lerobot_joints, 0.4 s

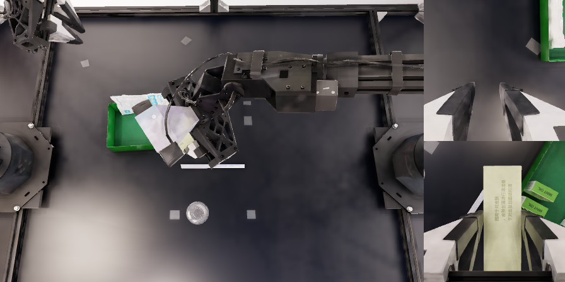R joints -8 17 -2 15 53 -49, 24 57 151, -16 42 -89, 82 56 11, 32. L joints 65 -17 33 -25 64 74, 236 265 174, 0 -43 -90, -100 0 0, 21. Camera -131 -4 693, 27 1 -96, 0 -100 -1
{"right_j1.pos": -7.8, "right_j2.pos": 17.1, "right_j3.pos": -2.2, "right_j4.pos": 14.9, "right_j5.pos": 52.7, "right_j6.pos": -49.2, "right_grip.pos": 53, "left_j1.pos": 64.6, "left_j2.pos": -16.5, "left_j3.pos": 33.4, "left_j4.pos": -25.2, "left_j5.pos": 64.2, "left_j6.pos": 74.0, "left_grip.pos": 35}

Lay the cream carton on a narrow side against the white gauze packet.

{"right_j1.pos": -8.1, "right_j2.pos": 24.6, "right_j3.pos": -14.4, "right_j4.pos": 6.3, "right_j5.pos": 51.3, "right_j6.pos": -33.3, "right_grip.pos": 35, "left_j1.pos": 64.6, "left_j2.pos": -16.5, "left_j3.pos": 33.4, "left_j4.pos": -25.2, "left_j5.pos": 64.2, "left_j6.pos": 74.0, "left_grip.pos": 36}
